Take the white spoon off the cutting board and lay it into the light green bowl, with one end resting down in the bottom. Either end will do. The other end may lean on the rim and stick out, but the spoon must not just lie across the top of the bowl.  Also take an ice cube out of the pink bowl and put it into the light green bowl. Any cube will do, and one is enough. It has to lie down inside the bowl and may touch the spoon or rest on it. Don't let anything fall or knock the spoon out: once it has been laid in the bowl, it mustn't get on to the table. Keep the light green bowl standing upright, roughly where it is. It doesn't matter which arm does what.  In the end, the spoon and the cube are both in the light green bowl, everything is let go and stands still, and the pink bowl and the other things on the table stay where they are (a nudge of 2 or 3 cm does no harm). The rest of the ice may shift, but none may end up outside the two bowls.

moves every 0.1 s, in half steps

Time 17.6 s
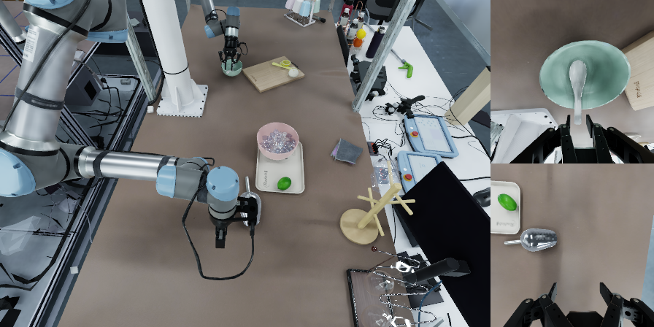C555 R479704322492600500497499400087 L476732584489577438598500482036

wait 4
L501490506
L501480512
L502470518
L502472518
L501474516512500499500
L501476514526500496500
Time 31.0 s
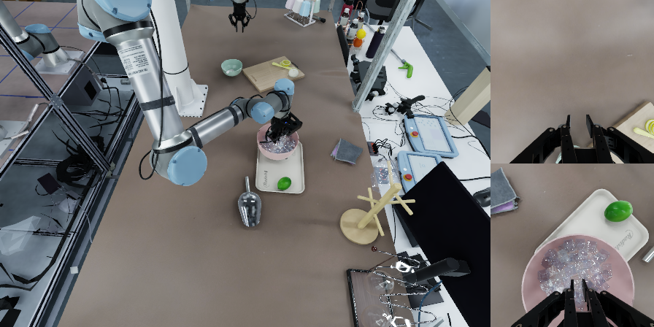C555 R537733442500600500423500436020 L494714659500600500598500483036

R500502498500500500480
R500502498500500500480
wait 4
R498488498
R498476498
R498470498
R500460500500498500490
R500454500500496500490
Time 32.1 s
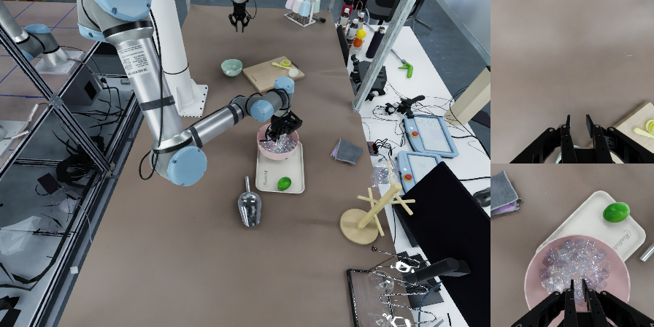C555 R537731442500600499423500436020 L494714659500600500598500483036

R500452502500494500490
R500448504502492500490
R501454506502494500490
R501454508502490500490
R499454510500486500490
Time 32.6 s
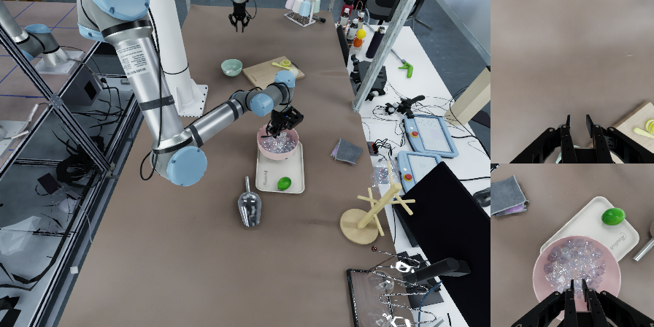C555 R537724443500600500426500433020 L494714659500600500598500483036

R497452514500484500490
R497450514500482500490
R497448516500480500490
R499458512500484500490
R497458512500484500490
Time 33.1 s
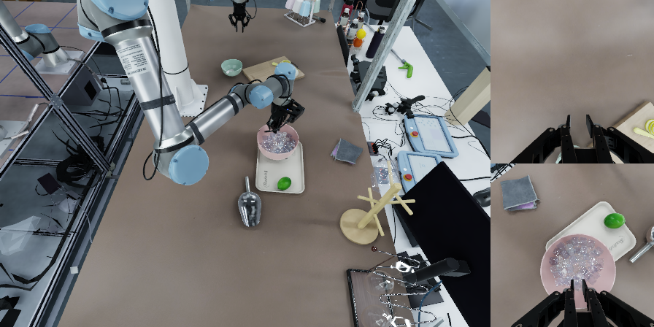C555 R536718445500600499432499426020 L494714659500600500598500483036

R497458512502484500490
R497456514502482500490
R497456514502482500490
R499466510500486500490
R499476506500490500490
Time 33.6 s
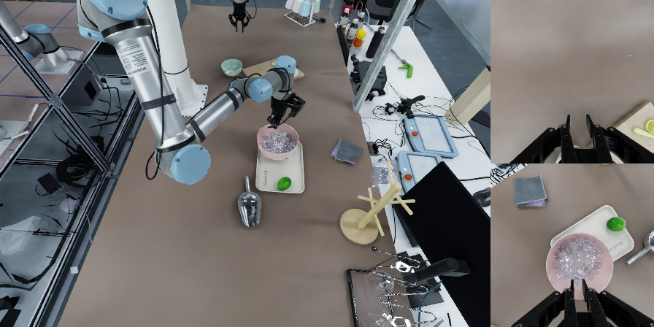C555 R536713447500600500439500421020 L494714659500600500598500483036

R500484504
R500490502
R502492500
R502494500
R502494498
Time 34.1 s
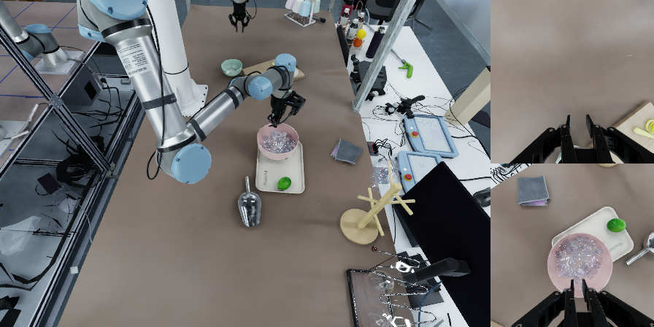C555 R536711447499600500441499420020 L494714659501600500598500483036

R502496500
hold
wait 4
R501506512
R508522546500496500490
R516544601500490502490
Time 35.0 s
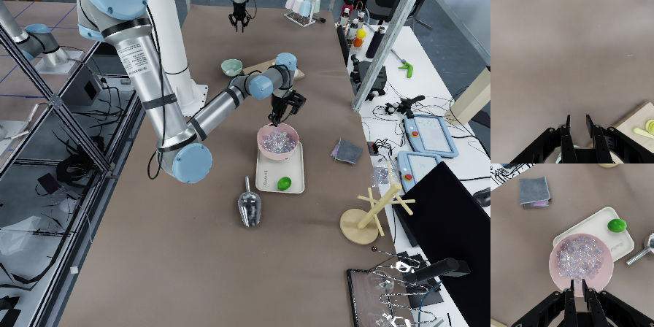C555 R536711449500600500441500419020 L494714659500600500598500483036

R520570671501484506490
R517590745499476508490
R510576712499480506490
R494584765501476508490
R489562702501482506490
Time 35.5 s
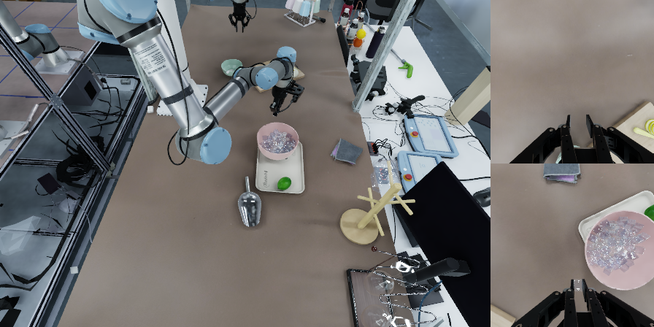C555 R539722480497600500449498414020 L494714659501600500598500483036

R468568766501478508490
R469550707501482506490
R441554778503476508490
R448540717502482506490
R411538784503476508490
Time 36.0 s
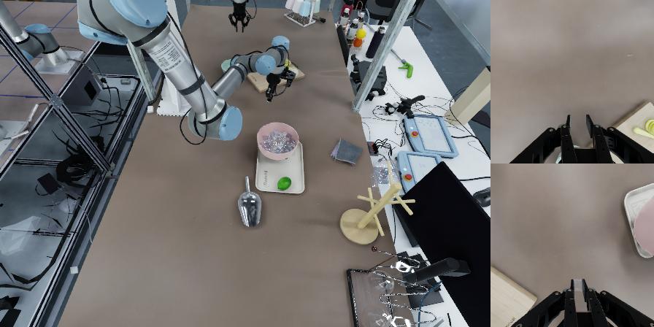C555 R534730515493600500459497409020 L494714659501600500598500483036

R426526721502482506490
R387520780503478508490
R408512716502482506490
R370500766505478508490
R395498704502484506490
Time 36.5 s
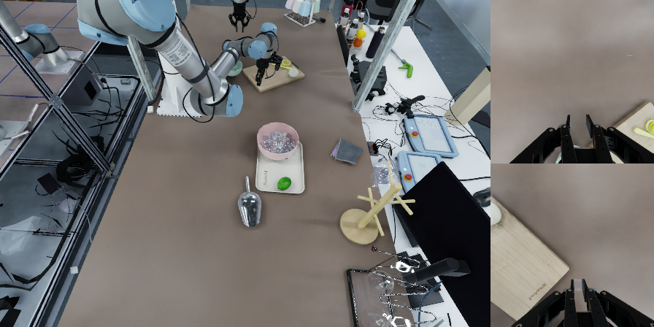C555 R520733553490599501469497405020 L494714659501600500598500483036

R362484740504480506490
R391486682502484504490
R365472708504482506490
R351462711504482506490
R378468667504486506490
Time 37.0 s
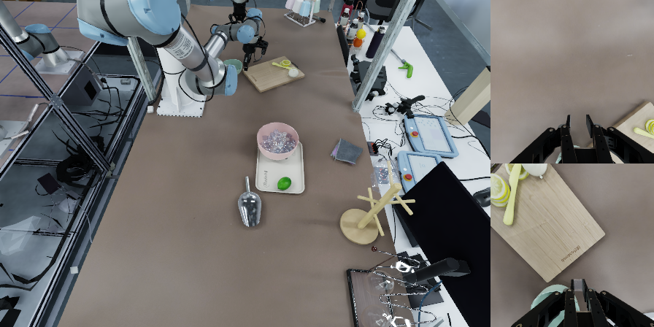C555 R501730584487599502477499403020 L494714659501600500598500483036

R380464653504486506490
R405470614502490504490
R432478578502492502490
R456486550
R474494526
